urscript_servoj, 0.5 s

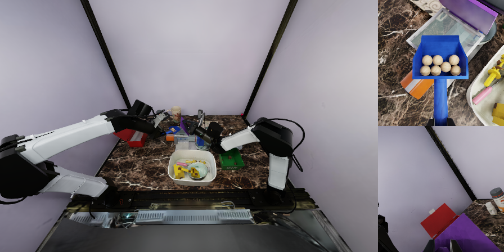R joints 53 112 57 68 -2 35, 328 35 251, 57 79 22, 74 -38 -56, 16. L joints -39 74 68 -42 7 9, 261 155 222, 42 -52 -75, -78 -63 0, 12. Camera -170 14 643, 76 -1 -65, -1 -100 0
servoj([0.9322, 1.9463, 0.9991, 1.1835, -0.0407, 0.6062]) # right
rq_move(212) # right
servoj([-0.6862, 1.2944, 1.1874, -0.7399, 0.1292, 0.1574]) # left
rq_move(221) # left

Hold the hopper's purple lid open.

servoj([0.9267, 1.9679, 0.9969, 1.2387, -0.0618, 0.6234]) # right
rq_move(225) # right
servoj([-0.7200, 1.4704, 1.4488, -0.9966, 0.0880, 0.1630]) # left
rq_move(254) # left
